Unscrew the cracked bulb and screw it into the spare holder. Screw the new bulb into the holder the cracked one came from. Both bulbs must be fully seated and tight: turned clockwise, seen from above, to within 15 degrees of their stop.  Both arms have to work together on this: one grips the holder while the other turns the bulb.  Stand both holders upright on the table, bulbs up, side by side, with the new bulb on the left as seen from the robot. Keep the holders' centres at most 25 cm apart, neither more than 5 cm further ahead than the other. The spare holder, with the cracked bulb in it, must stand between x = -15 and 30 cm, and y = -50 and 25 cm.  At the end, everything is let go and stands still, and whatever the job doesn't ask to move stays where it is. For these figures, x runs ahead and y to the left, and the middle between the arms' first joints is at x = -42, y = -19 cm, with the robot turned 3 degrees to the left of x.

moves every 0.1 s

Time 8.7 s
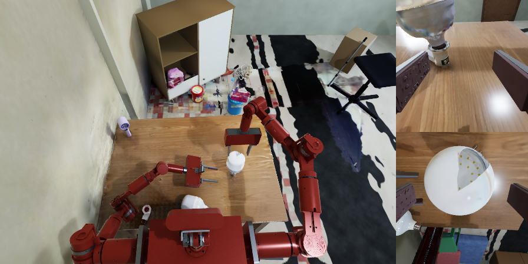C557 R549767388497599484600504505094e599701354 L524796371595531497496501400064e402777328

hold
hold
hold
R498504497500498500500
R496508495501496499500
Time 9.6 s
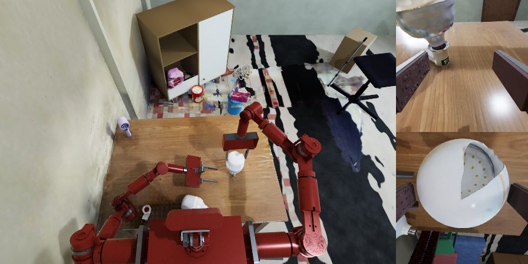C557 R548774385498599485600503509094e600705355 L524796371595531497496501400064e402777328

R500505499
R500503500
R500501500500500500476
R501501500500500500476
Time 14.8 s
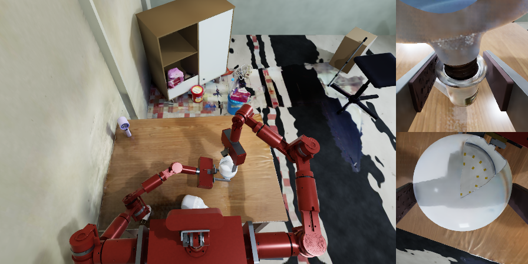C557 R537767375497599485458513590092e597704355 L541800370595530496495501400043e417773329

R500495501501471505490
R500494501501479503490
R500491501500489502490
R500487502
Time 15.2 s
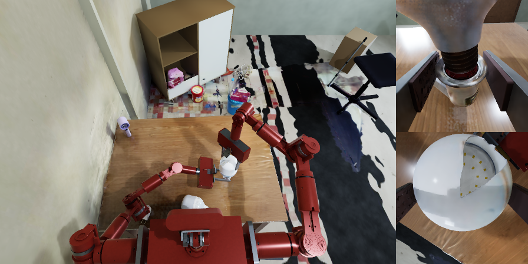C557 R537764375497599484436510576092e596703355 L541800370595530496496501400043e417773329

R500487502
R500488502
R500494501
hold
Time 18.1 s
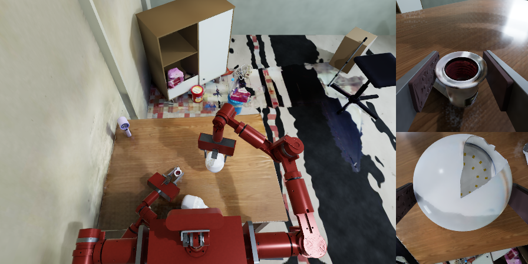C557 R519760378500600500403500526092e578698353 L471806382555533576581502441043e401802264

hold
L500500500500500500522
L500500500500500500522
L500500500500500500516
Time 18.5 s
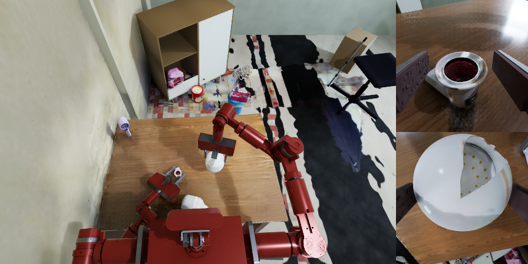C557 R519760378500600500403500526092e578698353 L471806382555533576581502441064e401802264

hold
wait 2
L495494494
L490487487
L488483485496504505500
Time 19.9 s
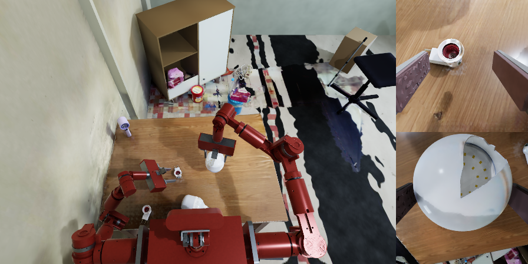C557 R519760378500600500404500526092e578698353 L462792369558577527540502408064e387784317

L490488487489528512500
L487490482489531509500
L485492478489533506500
L481497474489535501500
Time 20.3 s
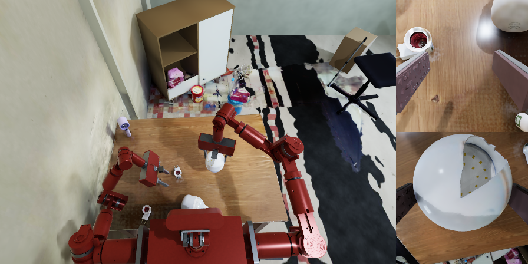C557 R519760378500600500404500526092e578698353 L456789361552584486493488401064e386770332

L477500473490535496500
L475505472489534491500
L474507472489534488500
L472509471488532485500
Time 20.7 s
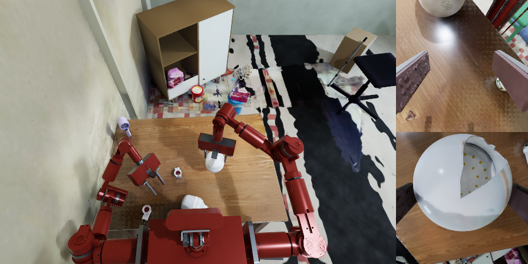C557 R519760378500600500404500526092e578698353 L446792348546572448441480421064e387766335

L472510472488530482500
L472512474487528481500
L472512475486527480500
L477510479488522483500
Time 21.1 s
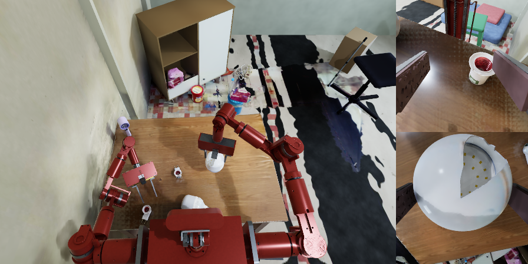C557 R519760378500600500403500526092e578698353 L434797337536547419410492456064e390766336

L482508484491516486500e509494505
L487505490494510491500e505493504
L492503494496505495500
L497501497498503497500
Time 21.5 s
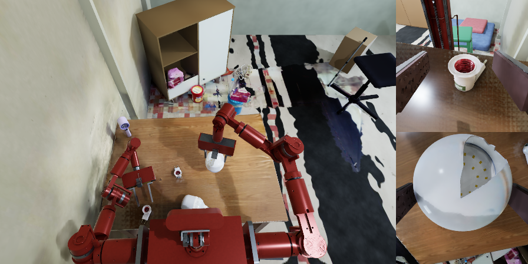C557 R519760378500600500403500526092e578698353 L429799333529536412405501469064e393765337

hold
hold
hold
hold
L500504495500503500500
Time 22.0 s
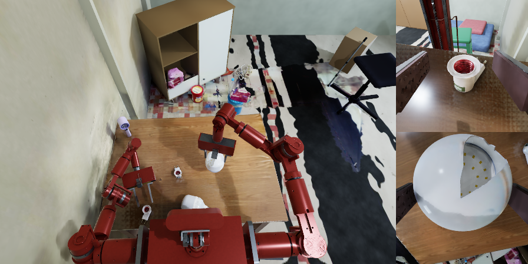C557 R519760378500600500403500526092e578698353 L429799332528535411404501470064e393765337

L501508490500506500500
L502514486500506501500
L502518485500504500500
L501515488
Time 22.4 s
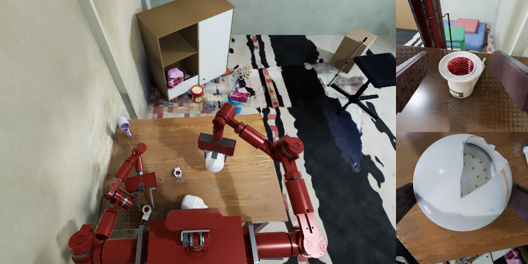C557 R519760378500600500403500526092e578698353 L430805327521535409403501477064e395768334

L501510493
L501506496e495498501
L501503498e495496502
L500501500500500500460
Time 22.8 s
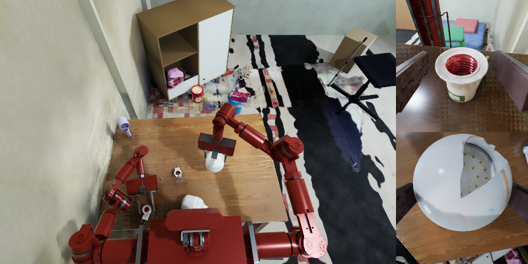C557 R519760378500600500403500526092e578698353 L431807325521535409402501478056e394769334

L500501500500500500460
L500500500500500500472
L500500500500500500477
L500500500500500500477
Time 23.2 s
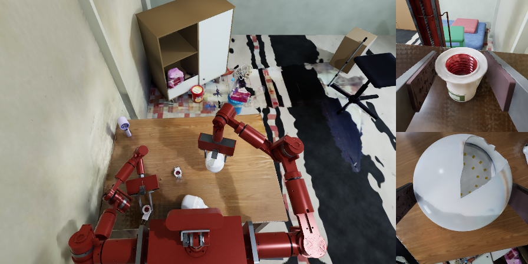C557 R519760378500600500403500526092e578698353 L431807325521535409402501478045e394769334

L500500500500500500477
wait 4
L504490502500499501490
L507481503501497501490
L523470512502491500490
L538463520503485501490
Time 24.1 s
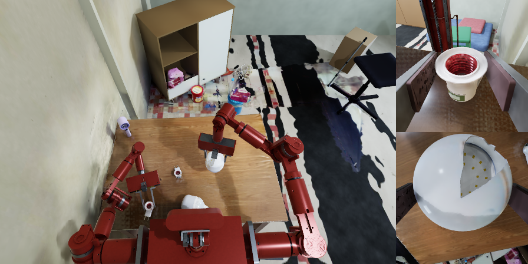C557 R519760378500600500403500526092e578698353 L435800327526537411404499471045e392768334

L546462524503483501490
L547465525503482500490e497485510
L550469527503480500490e497487508
L551473527502479501490
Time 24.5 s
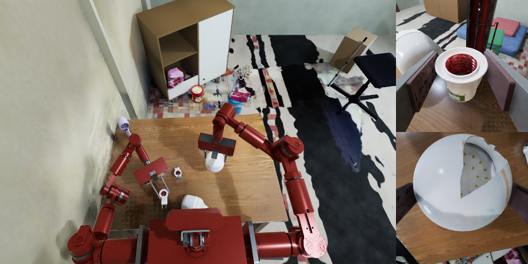C557 R519760378500600500403500526092e578698353 L458784340552542425418499442045e392762338

L553480528502479500490
L555486529502479499490
L556496529501478499490
L555503529500478499490
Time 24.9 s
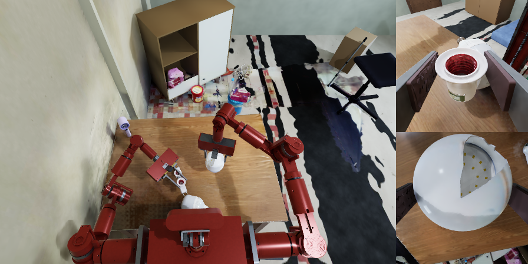C557 R519760378500600500403500526092e578698353 L481779354574542447442501419044e394763338

L554513529499478499490
L553520528500479498490
L550527526499480498490
L549531525499480497490
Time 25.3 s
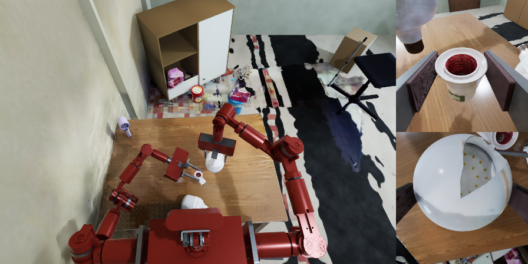C557 R519760378500600500403500526092e578698353 L503788368588539473470502405044e400771333

L547535523499482497490
L545537522498483497490
R499508498500497500490 L535532518498486497490
R499517497500495500490 L525526513499490497490e512506492
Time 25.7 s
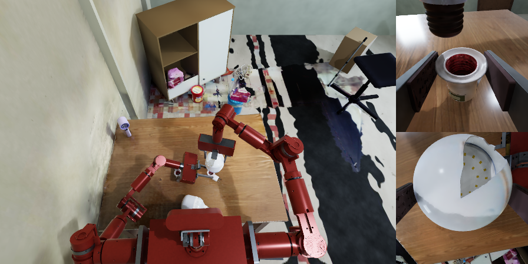C557 R519762378500600500403500524092e579699353 L520802377594535494493501400044e410778326

R500518497500495500490 L515519507499494499490e506502497
R500515498500496500490 L507512503
R500508499 L502507501
L501503500
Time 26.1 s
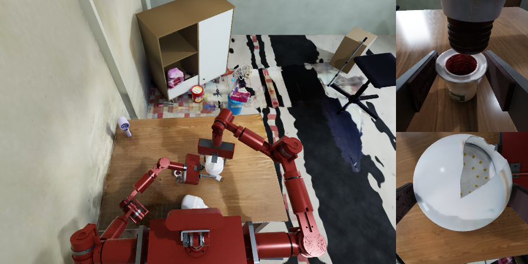C557 R519767377500600500402501519092e580702354 L523806378594534497496500400044e412778326

L500502500
hold
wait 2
R501501501
R503502502
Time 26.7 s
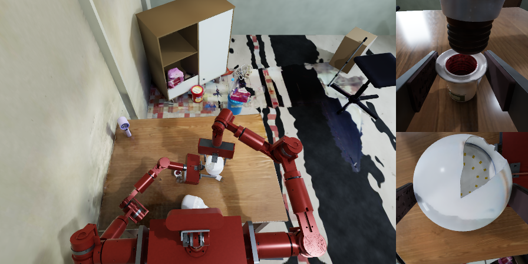C557 R519767377500600500402500519092e580702354 L523806379594534497496500400044e412778326

R504505504500500502490
R505508505
R504511502
R501512500
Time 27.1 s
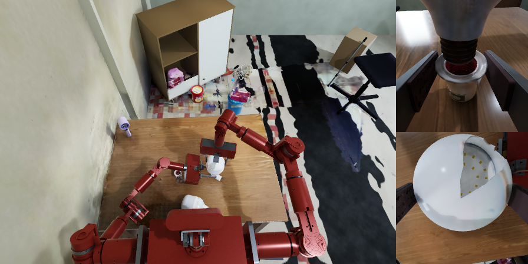C557 R521771378499600500402499519092e583704355 L523806379594534497496501400044e412778326

R500511500
R500509500
R500506500
R500504500
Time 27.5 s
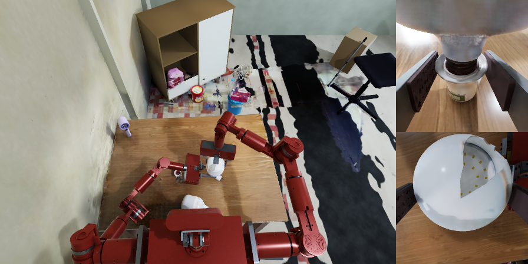C557 R521774378499600500402499519092e583706355 L523806379594534497497501400044e412778326

hold
hold
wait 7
R500503500500504500490
R500504500499509500490
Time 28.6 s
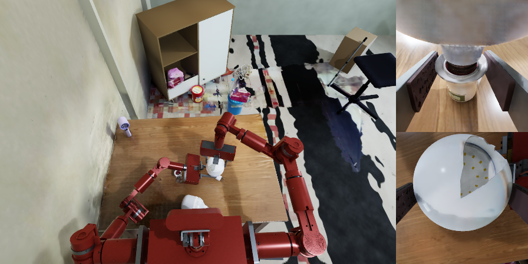C557 R521775378499600500403499523092e583707356 L523806379594534497496501400044e412778326

R500503500499512500490
R500501500500513500490
R500500500500516500490
R500501500500519500490
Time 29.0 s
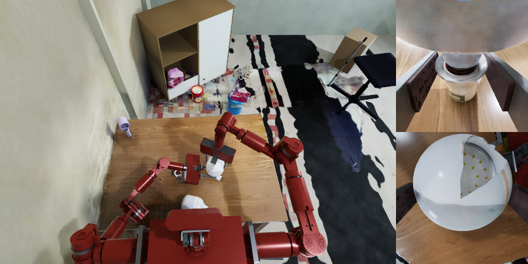C557 R521775378499600500411499545092e583707356 L523806379594534497496501400044e412778326

R500501500500522500490
R500501500499525500490
R500501500499525500490
R500501500500526500490
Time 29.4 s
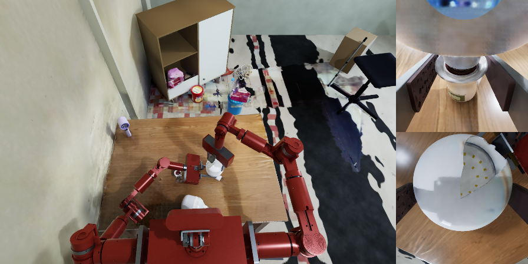C557 R520775378498600500434499575092e584707356 L523806379594534497496501400044e412778326

R500501500500526500490
R500501500499526500490
R500501500499526500490
R502504500499538500490
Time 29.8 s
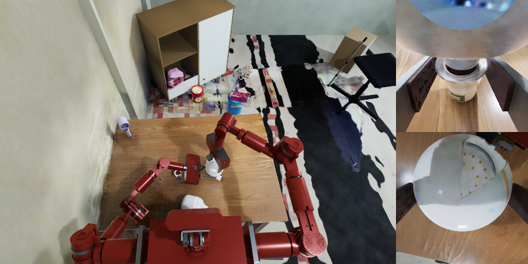C557 R520775378498600500466499594092e584707356 L523806379594534497496501400044e412778326

R501501500499530499490
R501501500499527499490
R501502500500526500490
R501502500500526500490
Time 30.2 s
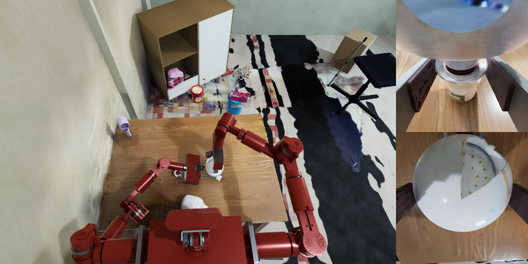C557 R520776378498600500505500600092e584707356 L523806378594534497496501400045e412778326

R501502500499527500490
R500500500500500500490
R500500500500500500490
R501501500500505500490
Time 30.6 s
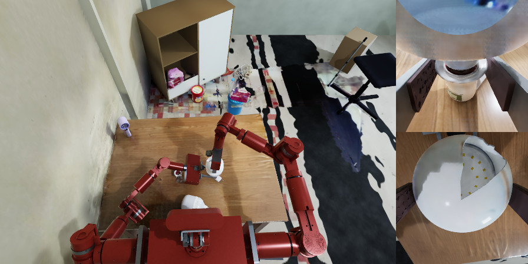C557 R520776378498600500515500599091e584707356 L523806378594534496496500400044e412778326

R501500500500503500490
R503503500499507500490
hold
R500500500500506500490
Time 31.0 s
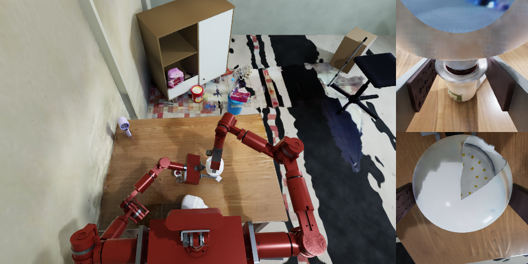C557 R520776378497600500519501598091e584707356 L523807378594534497496501400044e412778326

R500500500500512499490
R500500499499510499490
R501500500500505500490
hold
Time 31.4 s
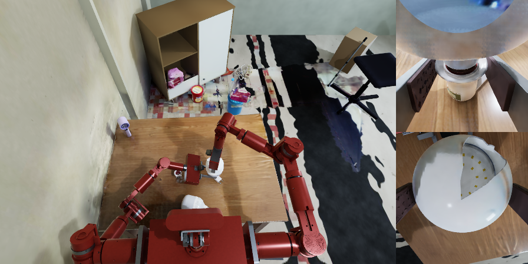C557 R520776378498600500528501596091e584706356 L523807378594534496496501400044e412778326

hold
hold
hold
R500501500500501500514
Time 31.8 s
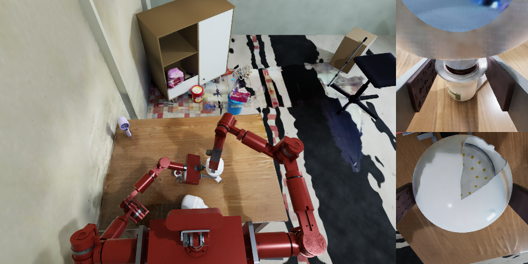C557 R520776378498600500529501596092e584706356 L523807378594534496496501400044e412778326

hold
hold
hold
hold
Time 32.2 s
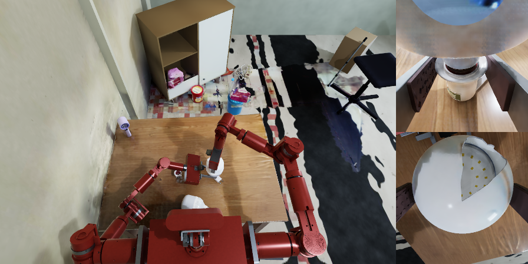C557 R520776378498600500530500595094e584706356 L523806378594534496496500400044e412778326

hold
R500492499
R500484499
R500476500 L500500500500499499540
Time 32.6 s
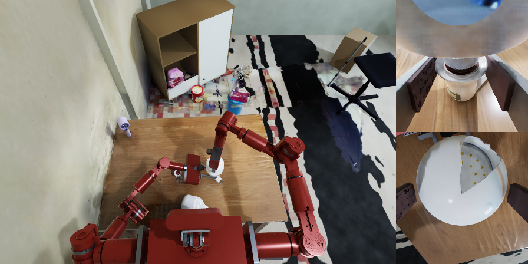C557 R521773378498600500530500595094e584705355 L523806378594534496496500400044e412778326

R501471501 L500500500500500499540
R501478500 L490495498500501499540
R500487500 L480488497500501498521e476501503
R500494500 L461480495499503496500e461502502
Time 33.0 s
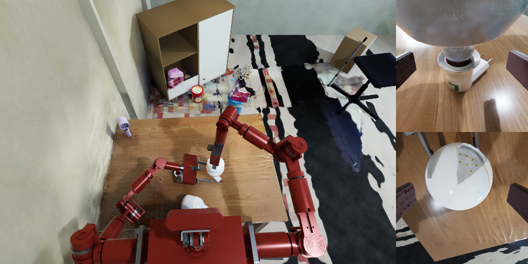C557 R521764379498600500531500595094e583700354 L517803377595531495495501400094e405779325

R500498500 L446473493498504495500
L449474495498503495500
L456478495498503496500
L470485497499502498500
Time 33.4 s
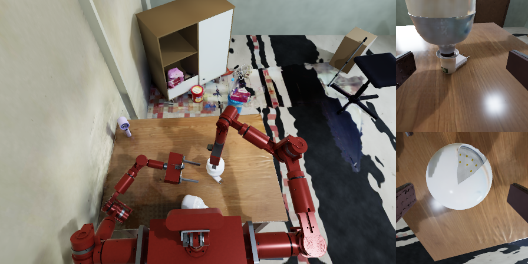C557 R521764379498600500530500595094e583700354 L497794374596525490490499401094e390780324

L482491499500501499500
L492496499
L498499500
L500500500
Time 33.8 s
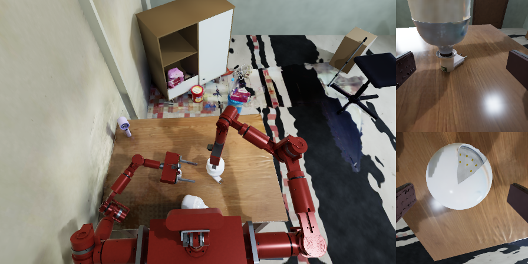C557 R521764379498600500530500595094e583700354 L494792373596524489489499401094e388780323

hold
L499497495500501499500e501502498
L495492483499504496500e502509491
L488488470498507493500e503517481
L479486461498508491500e504523472
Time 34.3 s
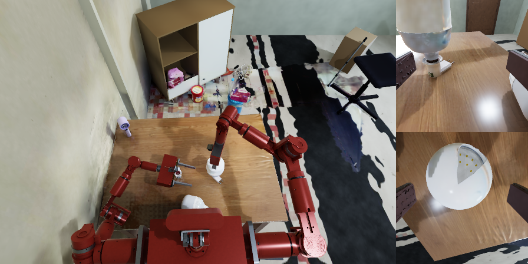C557 R521764379498600500530500595094e583700354 L490788364597517482482498402094e388784317

L471488458499507491500e504525466
L464493458499506492500e505525462
L462500461499504494500e506522462
L463504466500503495500e506519464
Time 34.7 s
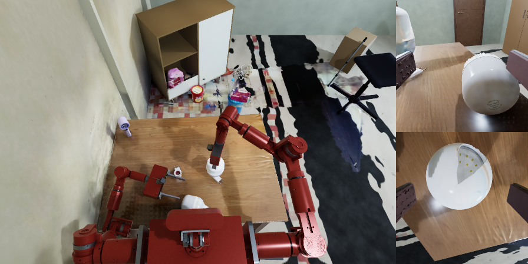C557 R521764379498600500530500595094e583700354 L476785346596506474474500404094e391794303

L470506473500501497500e505513472
L482505484e503508482
L493503494e501503493
hold
